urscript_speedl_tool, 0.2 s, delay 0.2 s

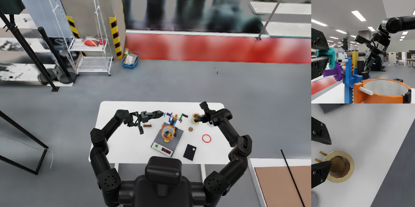R 377 1282 718, -26 87 42, 85 0 52, 35. L 78 1134 678, 97 2 25, -1 100 -2, 12. Camera 1399, 2 83 56, 100 -2 0

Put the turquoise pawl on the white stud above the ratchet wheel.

speedl(in_tool([0.000, 0.000, 0.000, 0.00, 0.00, 0.00]), a=5) # right
rq_move(162) # right
speedl(in_tool([0.022, -0.009, 0.019, 0.03, 0.03, -0.02]), a=5) # left
rq_move(255) # left
